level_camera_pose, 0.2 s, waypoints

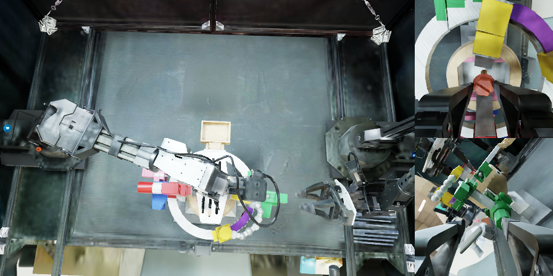R 241 840 68, -100 1 7, 5 78 62, 45. L 8 782 84, 10 100 -1, -7 0 -100, 26. Camera 1008, 0 96 27, 100 0 0
R560710267400501507505578562045 L502695271510600499493500400026

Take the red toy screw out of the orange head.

L502694271510600499492500400000
